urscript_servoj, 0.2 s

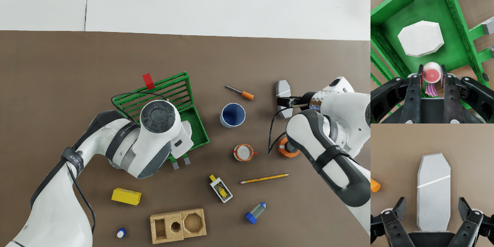R joints 9 19 -9 -118 25 156 -23, 674 -387 50, 34 14 -93, 8 -99 -12, 80. L joints -39 23 1 -103 -1 128 62, 542 39 57, 1 -2 -100, -100 10 -1, 30. Camera 449 0 875, 16 -2 -99, 2 -100 2
servoj([0.1534, 0.3328, -0.1625, -2.0649, 0.4364, 2.7307, -0.3936]) # right
rq_move(20) # right
servoj([-0.6827, 0.4027, 0.0139, -1.7895, -0.0237, 2.2333, 1.0737]) # left
rq_move(167) # left

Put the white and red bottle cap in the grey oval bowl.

rq_move(22) # right
servoj([-0.6529, 0.2696, 0.0211, -1.8887, -0.0151, 2.1800, 1.1319]) # left
rq_move(254) # left
